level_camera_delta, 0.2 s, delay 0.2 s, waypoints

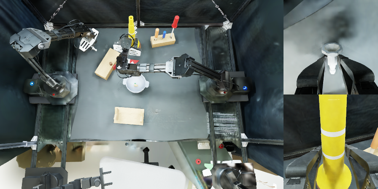R -49 898 532, 25 15 96, 97 3 -25, 39. L -315 1043 536, -16 98 10, 53 0 85, 16. Camera 1058, 1 98 21, 100 -1 0

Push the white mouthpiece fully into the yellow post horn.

R500504518500501499461 L500500500500500500484
